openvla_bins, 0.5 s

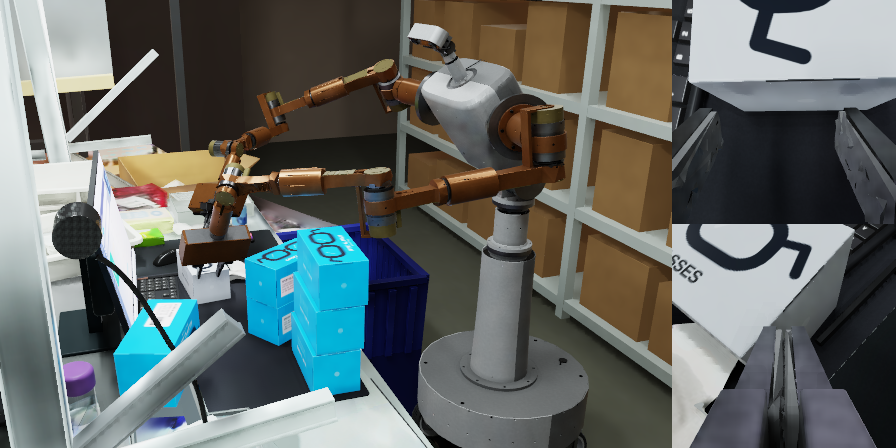R -365 26 1933, -26 87 -42, -89 -5 45, 0. L -316 120 1713, -27 64 72, 91 -8 41, 39. Camera 1279, 0 -94 -34

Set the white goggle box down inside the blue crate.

115 148 131 128 128 128 1 132 148 138 128 128 128 122
